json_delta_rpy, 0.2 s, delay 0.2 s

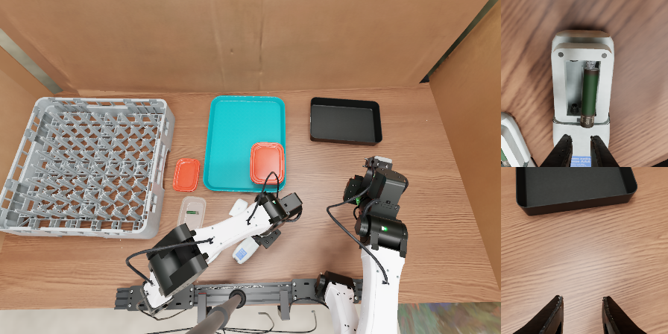R 286 -341 234, 68 -22 -70, -29 -96 2, 21. L 169 -53 63, -10 12 -99, -73 -69 -1, 14. Camera 54 -33 945, 37 0 -93, -4 -100 -1

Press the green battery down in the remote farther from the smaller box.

{"right": {"grip": 0.24}, "left": {"position": {"x": -1.0, "y": 1.3, "z": -6.3}, "rotation": {"roll": -0.1, "pitch": -0.5, "yaw": 0.2}}}
